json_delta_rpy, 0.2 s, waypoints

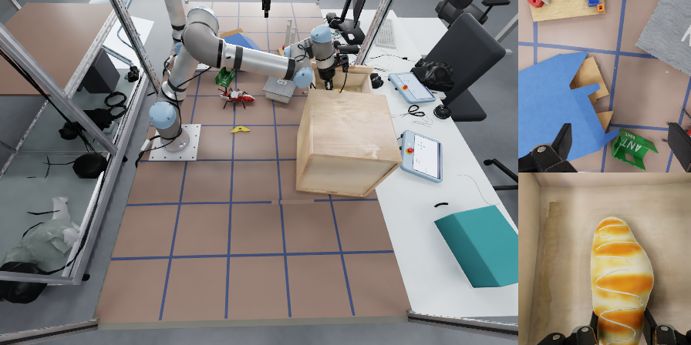R 815 -250 230, 39 -6 -92, -13 -99 0, 42. L 500 265 347, -3 -4 -100, 11 -99 3, 89. Camera 421 -1124 993, 3 49 -87, 100 -3 2

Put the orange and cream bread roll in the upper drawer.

{"right": {"position": {"x": -0.4, "y": -1.0, "z": -1.4}, "rotation": {"roll": 0.1, "pitch": 0.0, "yaw": -0.1}, "grip": 0.11}}
